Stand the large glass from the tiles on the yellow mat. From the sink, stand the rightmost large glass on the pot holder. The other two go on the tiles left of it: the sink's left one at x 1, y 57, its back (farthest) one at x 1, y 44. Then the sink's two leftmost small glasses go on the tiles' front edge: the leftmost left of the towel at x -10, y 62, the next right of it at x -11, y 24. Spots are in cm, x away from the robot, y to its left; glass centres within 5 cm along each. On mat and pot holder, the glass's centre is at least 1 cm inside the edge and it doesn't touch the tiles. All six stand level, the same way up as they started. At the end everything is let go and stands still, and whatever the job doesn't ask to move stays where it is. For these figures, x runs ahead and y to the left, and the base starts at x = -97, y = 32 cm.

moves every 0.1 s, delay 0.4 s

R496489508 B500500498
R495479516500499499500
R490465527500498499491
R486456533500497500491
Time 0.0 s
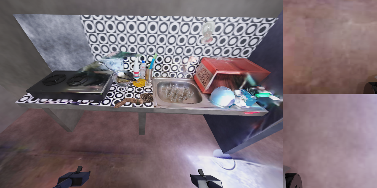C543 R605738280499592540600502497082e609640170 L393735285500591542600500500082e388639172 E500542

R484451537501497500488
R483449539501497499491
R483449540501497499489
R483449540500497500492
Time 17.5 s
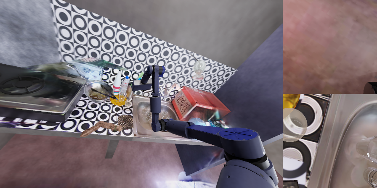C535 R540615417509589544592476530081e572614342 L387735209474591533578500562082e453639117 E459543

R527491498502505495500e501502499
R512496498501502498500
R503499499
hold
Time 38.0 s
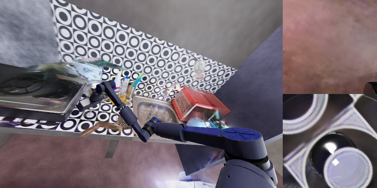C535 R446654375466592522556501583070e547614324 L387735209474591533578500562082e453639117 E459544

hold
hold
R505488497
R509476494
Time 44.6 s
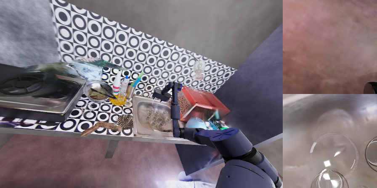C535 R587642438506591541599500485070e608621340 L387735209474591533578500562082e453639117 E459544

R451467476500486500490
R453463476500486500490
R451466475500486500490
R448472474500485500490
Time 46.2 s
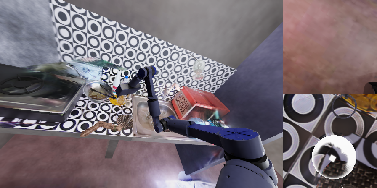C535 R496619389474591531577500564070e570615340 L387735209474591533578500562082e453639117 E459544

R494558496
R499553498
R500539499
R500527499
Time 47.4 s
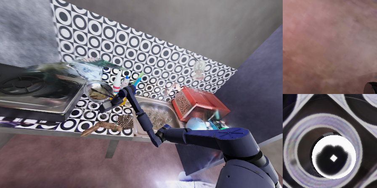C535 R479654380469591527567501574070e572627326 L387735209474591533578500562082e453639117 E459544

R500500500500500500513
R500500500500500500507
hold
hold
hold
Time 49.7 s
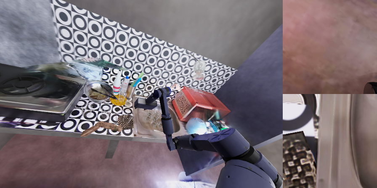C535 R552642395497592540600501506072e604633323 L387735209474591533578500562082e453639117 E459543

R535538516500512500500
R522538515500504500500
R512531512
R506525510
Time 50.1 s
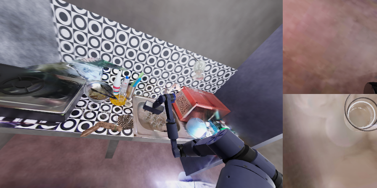C535 R575656403510591540597500475072e611637316 L387735209474591533578500562082e453639117 E459543

R502513505
R501503501
hold
hold
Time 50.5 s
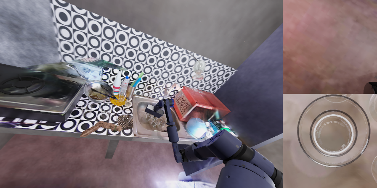C535 R581668409511591540596501471072e614639312 L387735209474591533578500562082e453639117 E459543

R501507503
R501514506
R501516507
R502515507
R502515506
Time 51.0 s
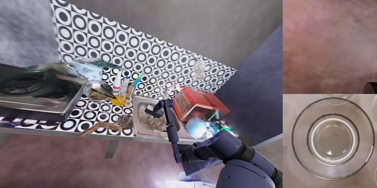C535 R582670410511591540596501471072e614639311 L387735209474591533578500562082e453639117 E459543

R502514505
R501508503499500500473
R501502501499500500473
R500500500500500500485
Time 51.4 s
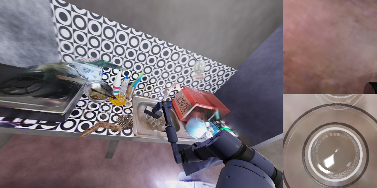C535 R582677413511591540596501471072e613639311 L387735209474591533578500562082e453639117 E459543

R500500500500500500489
R500500500500500500489
R500500500500500500489
R500489500
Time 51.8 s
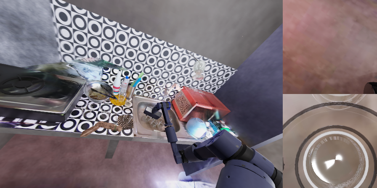C535 R583680413511591539596500471057e613639311 L387735209474591533578500562082e453639117 E459543

R500478500
R500465501
R500457501
R500461501
R500467501
R500482500
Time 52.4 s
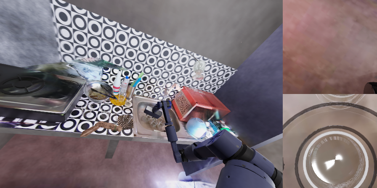C535 R582672412511592538596500471057e613638314 L387735209474591533578500562082e453639117 E459543

R500495501
hold
hold
R497485498500496500490
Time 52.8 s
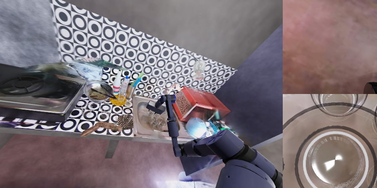C535 R582659413511591539596500471057e613635319 L387735209474591533578500562082e453639117 E459543

R494470497500493500490
R476464491501491500490
R459464483500488500490
R450466478500487500490
R447468478500487500490
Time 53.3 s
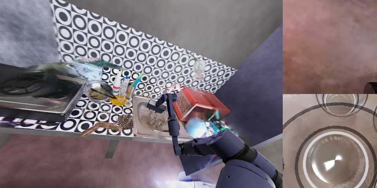C535 R581653412509592539597500476057e612634322 L387735209474591533578500562082e453639117 E459543

R444471477500487500490
R444472476500487500490
R442480475500487501490
R440487475501487501490
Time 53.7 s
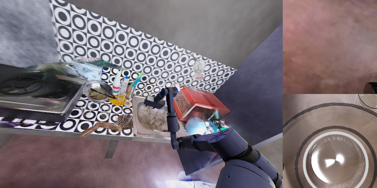C535 R562639404503591540600500494057e605630328 L387735209474591533578500562082e453639117 E459544

R439494474500487500490
R438497473500487500490
R438499473500487500490
R438499473500486500490
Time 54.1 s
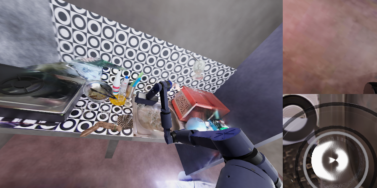C535 R538630393494591540599500513057e592627332 L387735209474591533578500562082e453639117 E459544

R438499473500486500490
R438499473500487501490
R438499473500487501490
R439499473500487500490
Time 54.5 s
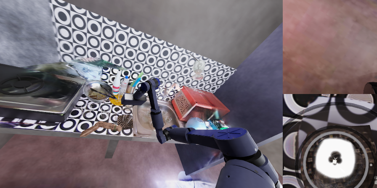C535 R512630381487592538595500533057e578625331 L387735209474591533578500562082e453639117 E459544

R439498473500487500490
R438498473500487500490
R438499472500487500490
R438499472500487501490
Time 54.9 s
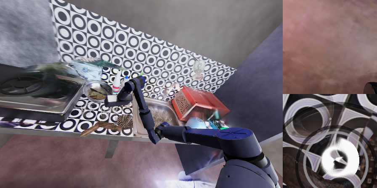C535 R487630369480592535587500550057e563622327 L387735209474591533578500562082e453639117 E459544

R439502473500487501490
R439506473501487500490
R450524477501489500490
R461541482500492501490
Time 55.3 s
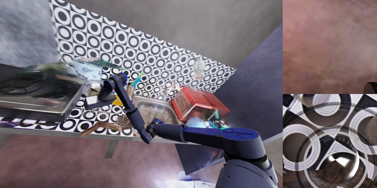C535 R461630358473592530575501566057e549617323 L387735209474591533578500562082e453639117 E459544

R480552490499496500490
R494554497
R500542499
R501529499
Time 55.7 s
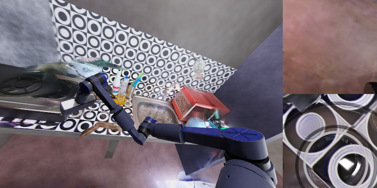C535 R439639348468591526564501577057e540614317 L387735209474591533578500562082e453639117 E459544

R500520500
R500516500
R500509500e501504494
R500503500
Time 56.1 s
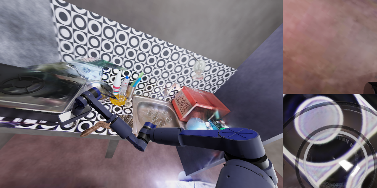C535 R438657346468592524563501578057e542618313 L387735209474591533578500562082e453639117 E459544

hold
hold
hold
R500500500500500500516
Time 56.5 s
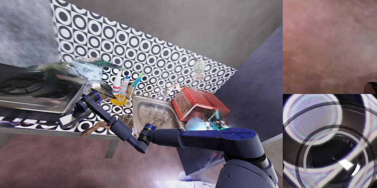C535 R438661347469591525563500578057e543620312 L387735209474591533578500562082e453639117 E459544

R500500500500500500516
R500499500500500500509
hold
hold
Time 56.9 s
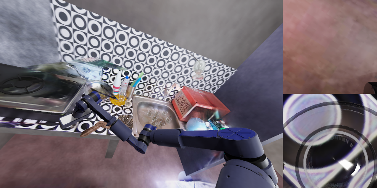C535 R438661347469591525563500578062e543620312 L387735209474591533578500562082e453639117 E459544

hold
R504488497
R509475493
R514461489
R516452486
R531456496501503500500
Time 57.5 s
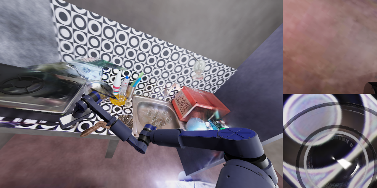C535 R439659347468591525563500578071e543620312 L387735209474591533578500562082e453639117 E459544

R545464507501505500500
R554482521500507500500
R558496528500508500500
R560502532500508500500
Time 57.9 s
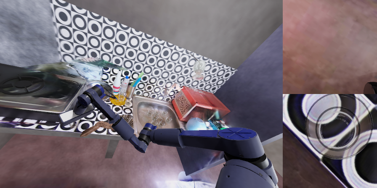C535 R446641342468591526564500577071e546620314 L387735209474591533578500562082e453639117 E459544

R560503532500508500500e538516507
R560503532500509499500e537514505
R560502531500509499500
R560502531500508500500
